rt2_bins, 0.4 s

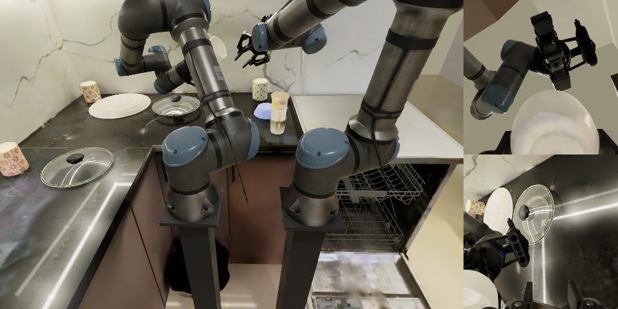R 472 44 290, 26 68 -69, 4 -72 -70, 38. L 449 145 332, -29 -79 54, 88 1 48, 81. Camera -560 5 579, 82 7 -57, 7 -100 -3

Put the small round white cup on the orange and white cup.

0 117 135 145 143 93 152 144 128 128 128 128 128 128 137
